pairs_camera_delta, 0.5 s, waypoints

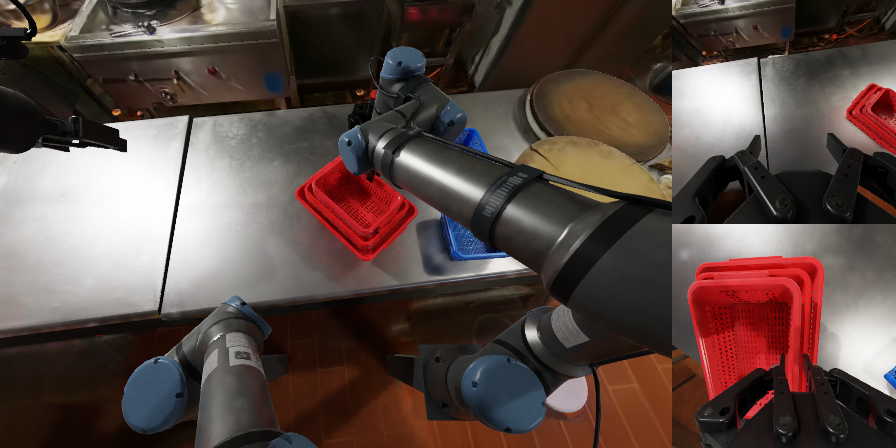R 107 -139 741, -6 50 87, 71 -59 38, 26. L -396 -129 435, -2 -5 100, 100 0 2, 88. Camera 768, -1 -43 -90

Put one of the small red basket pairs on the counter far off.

R: position x=+1 y=+1 z=+2 rotation rx=+0.0 ry=+0.1 rz=+0.2 grip=-26
